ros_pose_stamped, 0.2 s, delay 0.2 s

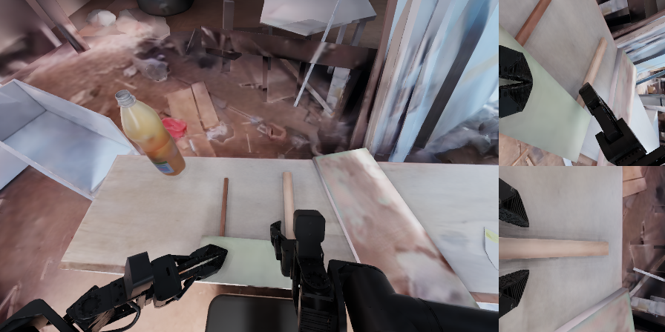R 333 -52 23, 71 1 -70, 1 -100 0, 55. L 242 122 49, 48 -72 -50, -83 -55 0, 0. Camera 170 24 560, 55 8 -83, 7 -100 -6
right_pose: {position: {x: 0.3332, y: -0.0521, z: 0.0233}, orientation: {x: -0.922, y: -0.003, z: -0.387, w: 0.004}}
right_gripper: {position: 0.0548}
left_pose: {position: {x: 0.2425, y: 0.1223, z: 0.0486}, orientation: {x: 0.764, y: -0.408, z: 0.440, w: 0.236}}
left_gripper: {position: 0.0000}

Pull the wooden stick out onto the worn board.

right_pose: {position: {x: 0.3343, y: -0.0515, z: 0.0138}, orientation: {x: -0.922, y: -0.003, z: -0.386, w: 0.006}}
right_gripper: {position: 0.0551}
left_pose: {position: {x: 0.2426, y: 0.1225, z: 0.0485}, orientation: {x: 0.764, y: -0.409, z: 0.441, w: 0.236}}
